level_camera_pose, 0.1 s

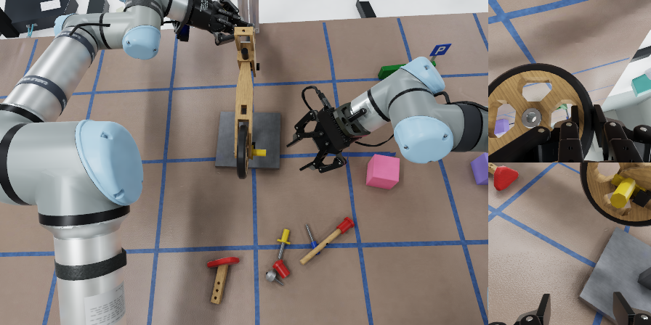R 87 706 329, -68 72 -15, -44 -24 86, 60. L -30 650 680, 83 55 10, 5 -24 97, 18. Camera 801, -5 91 41, 100 6 0
R522677332432572485456476586060 L493662420583555510505476597018

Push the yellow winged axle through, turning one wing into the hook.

R523678328434573482452477585060 L493663420583555510505476597000
